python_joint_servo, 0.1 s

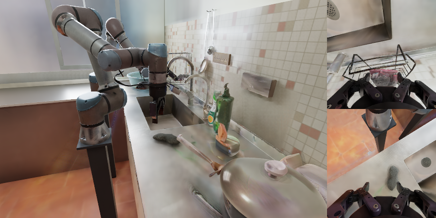R joints 39 -109 133 -113 -90 -18, 303 -444 356, 0 0 -100, 53 85 0, 87. L joints 80 -68 124 -197 -90 4, 664 298 362, 78 -13 -62, 21 98 6, 88. Camera 130 -1134 701, 25 89 -38, 96 -28 0
right.servo_j([0.678, -1.906, 2.318, -1.973, -1.570, -0.322])
right.gripper.move(0.087)
left.servo_j([1.392, -1.189, 2.159, -3.440, -1.564, 0.076])
left.gripper.move(0.088)

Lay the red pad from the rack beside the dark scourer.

right.gripper.move(0.088)
left.servo_j([1.390, -1.196, 2.163, -3.435, -1.564, 0.075])
left.gripper.move(0.087)
